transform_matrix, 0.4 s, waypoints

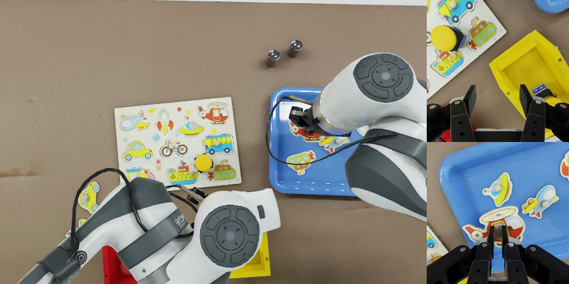R 561 -233 105, 0 0 -100, -31 -95 1, 12. L 383 -29 126, 3 1 -100, -55 -84 -2, 59. Camera 423 -11 867, 14 0 -99, 0 -100 1
right matrix: 0.951 -0.308 -0.005 0.561 -0.308 -0.951 -0.004 -0.233 -0.003 0.006 -1.000 0.105; gripper: 0.012
left matrix: 0.837 -0.547 0.030 0.383 -0.547 -0.837 0.009 -0.029 0.020 -0.024 -1.000 0.126; gripper: 0.059

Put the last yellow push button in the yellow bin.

right matrix: 0.951 -0.308 -0.005 0.561 -0.308 -0.951 -0.003 -0.233 -0.004 0.005 -1.000 0.105; gripper: 0.000
left matrix: 0.825 -0.565 -0.001 0.468 -0.565 -0.825 -0.007 0.002 0.003 0.007 -1.000 0.118; gripper: 0.060
